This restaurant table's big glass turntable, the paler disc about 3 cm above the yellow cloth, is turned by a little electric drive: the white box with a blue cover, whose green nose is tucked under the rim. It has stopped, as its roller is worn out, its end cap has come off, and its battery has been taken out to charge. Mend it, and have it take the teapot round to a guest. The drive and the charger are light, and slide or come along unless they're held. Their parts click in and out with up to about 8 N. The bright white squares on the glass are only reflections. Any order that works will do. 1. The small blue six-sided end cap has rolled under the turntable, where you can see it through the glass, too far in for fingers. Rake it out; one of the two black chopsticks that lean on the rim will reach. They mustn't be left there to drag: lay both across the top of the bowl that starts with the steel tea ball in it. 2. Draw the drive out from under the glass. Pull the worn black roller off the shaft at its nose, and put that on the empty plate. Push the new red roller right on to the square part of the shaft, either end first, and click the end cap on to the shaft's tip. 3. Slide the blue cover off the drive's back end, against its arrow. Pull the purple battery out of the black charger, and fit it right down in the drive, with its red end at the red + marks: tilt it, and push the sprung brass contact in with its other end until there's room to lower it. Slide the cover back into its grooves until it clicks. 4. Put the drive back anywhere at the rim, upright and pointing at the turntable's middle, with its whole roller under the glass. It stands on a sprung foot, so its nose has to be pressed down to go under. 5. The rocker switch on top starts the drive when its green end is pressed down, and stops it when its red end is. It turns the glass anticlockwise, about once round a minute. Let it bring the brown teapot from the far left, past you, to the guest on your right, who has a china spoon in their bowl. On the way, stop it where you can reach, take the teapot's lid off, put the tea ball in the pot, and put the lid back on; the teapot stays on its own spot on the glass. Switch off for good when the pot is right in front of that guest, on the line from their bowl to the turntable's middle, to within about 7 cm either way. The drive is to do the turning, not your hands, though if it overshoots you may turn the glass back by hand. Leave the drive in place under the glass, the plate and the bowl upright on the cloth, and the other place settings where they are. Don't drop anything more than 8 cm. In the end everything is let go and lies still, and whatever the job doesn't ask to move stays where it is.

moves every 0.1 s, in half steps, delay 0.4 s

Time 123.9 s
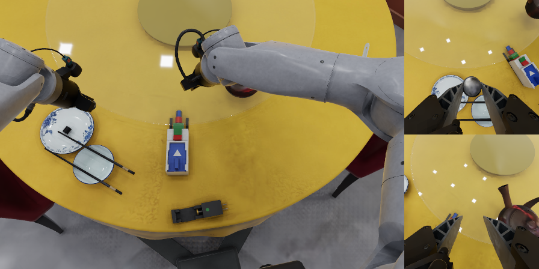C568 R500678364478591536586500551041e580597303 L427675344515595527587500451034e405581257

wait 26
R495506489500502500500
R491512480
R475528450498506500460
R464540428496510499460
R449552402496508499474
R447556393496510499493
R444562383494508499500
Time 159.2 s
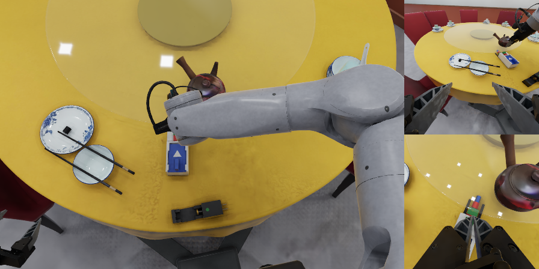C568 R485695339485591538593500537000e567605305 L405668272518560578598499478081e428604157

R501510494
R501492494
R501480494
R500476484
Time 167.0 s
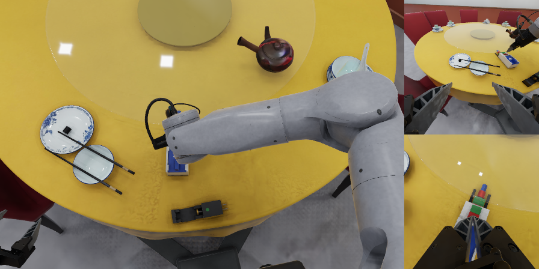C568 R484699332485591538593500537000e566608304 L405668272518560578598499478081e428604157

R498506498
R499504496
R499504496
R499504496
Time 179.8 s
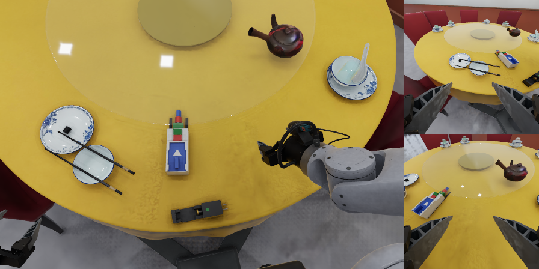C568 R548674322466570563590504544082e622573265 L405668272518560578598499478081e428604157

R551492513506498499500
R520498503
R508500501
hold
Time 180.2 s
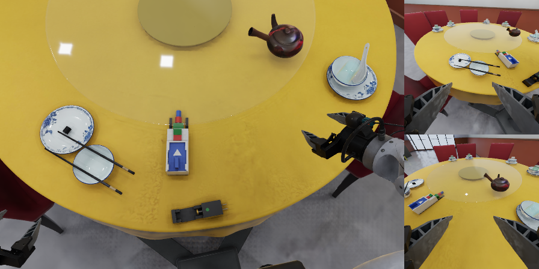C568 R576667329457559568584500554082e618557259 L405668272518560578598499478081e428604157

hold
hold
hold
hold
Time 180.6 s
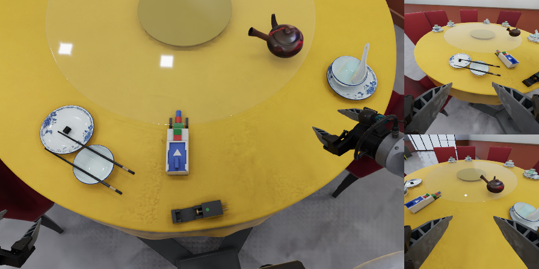C568 R578666329456558568584499554082e618556259 L405668272518560578598499478081e428604157

hold
hold
hold
hold
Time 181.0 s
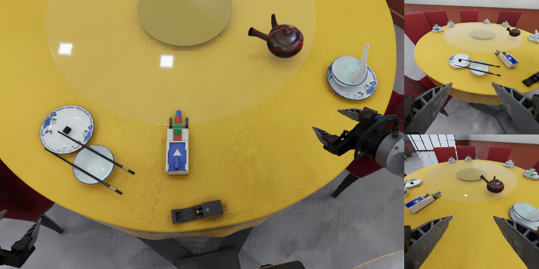C568 R578666329456559568584499554082e618556259 L405668272518560578598499478081e428604157

hold
hold
hold
hold
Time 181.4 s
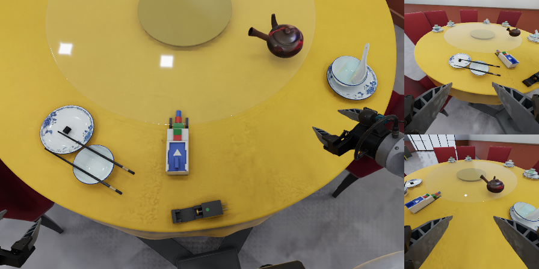C568 R578666329456559568584499554082e618556259 L405668272518560578598499478081e428604157

hold
hold
hold
hold
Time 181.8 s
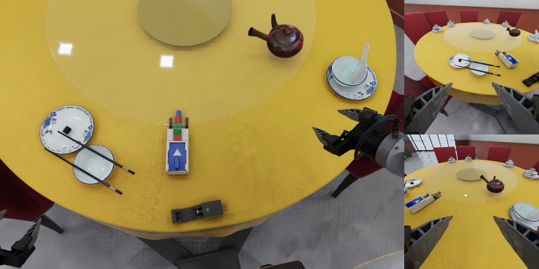C568 R578666329456559568584499554082e618556259 L405668272518560578598499478081e428604157

done
